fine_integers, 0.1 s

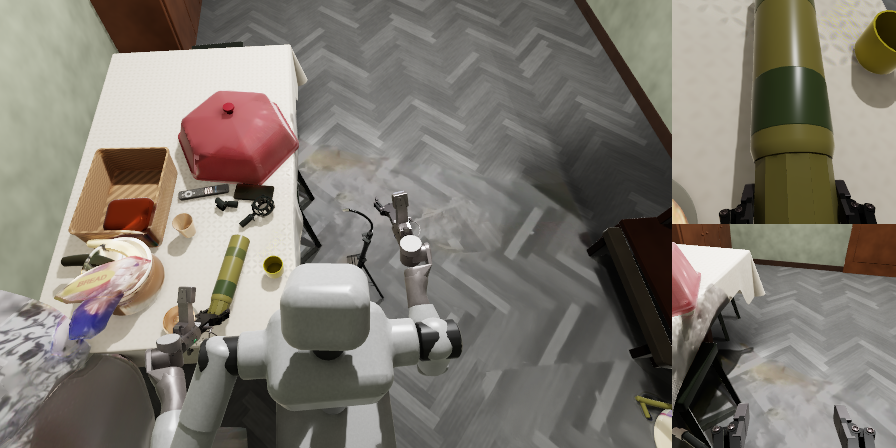R 570 -243 154, 95 13 -27, 14 -99 2, 70. L 229 362 61, 63 -29 -72, -18 -96 23, 63. Camera -185 -5 1349, 49 -3 -87, -8 -100 0
57018,-24284,15400,-24454,-1968,-18469,7020,22942,36173,6092,26775,-1347,10024,6320

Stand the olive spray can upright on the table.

57018,-24284,15400,-24454,-1968,-18469,7020,24521,37289,8530,27399,-3650,9451,2267
